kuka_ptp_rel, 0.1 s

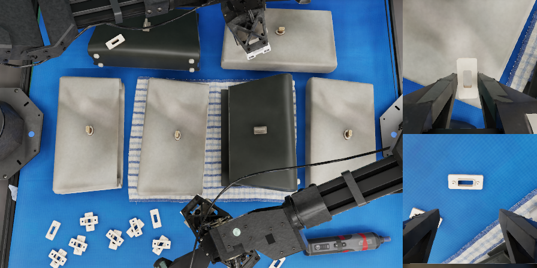R joints 24 32 -12 0 68 -22, -199 -14 63, -1 3 -100, 69 72 2, 52. L joints 20 37 -28 0 66 1, 201 -76 105, 10 -24 -97, -94 -34 -1, 17. Camera -159 12 778, 21 1 -98, 1 -100 -1

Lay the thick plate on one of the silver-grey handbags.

R: PTP_REL {A1 -0.01, A2 0.14, A3 0.33, A4 -0.03, A5 -0.52, A6 0.04}
R: GRIP(53.2)
L: PTP_REL {A1 0.08, A2 0.49, A3 -0.36, A4 -0.06, A5 0.17, A6 0.00}
L: GRIP(1.1)
